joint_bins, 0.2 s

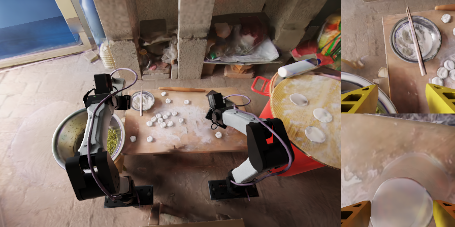R joints 10 90 46 -21 18 41, 340 -222 53, 46 -24 -85, -56 -82 -7, 61. L joints 6 80 69 -40 9 11, 374 245 204, 62 -9 -78, -14 -99 0, 49. Camera -130 49 852, 54 -3 -84, -7 -100 -1

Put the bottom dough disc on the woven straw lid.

126 124 133 118 128 128 161 128 128 128 128 128 128 133
